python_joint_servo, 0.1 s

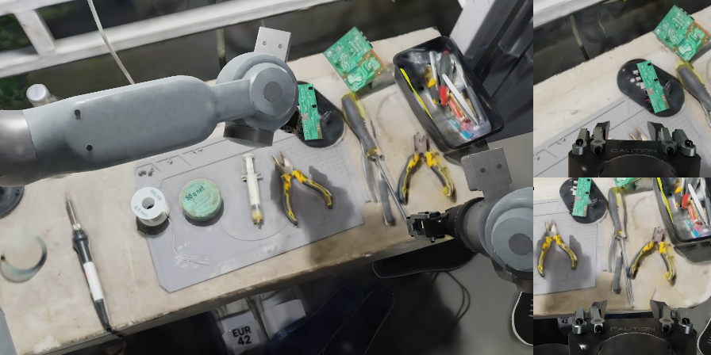R joints 56 33 -111 125 129 -18 40, 411 -192 128, 36 10 -93, 28 -96 0, 62. L joints 152 60 -107 -93 -143 24 -61, 564 60 124, 36 -5 -93, -15 -99 -1, 53. Camera 121 43 965, 38 2 -93, 6 -100 0
right.servo_j([0.984, 0.583, -1.944, 2.181, 2.258, -0.322, 0.704])
right.gripper.move(0.062)
left.servo_j([2.647, 1.045, -1.859, -1.617, -2.490, 0.427, -1.071])
left.gripper.move(0.053)

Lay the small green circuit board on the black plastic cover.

left.servo_j([2.597, 1.015, -1.805, -1.681, -2.493, 0.402, -1.035])
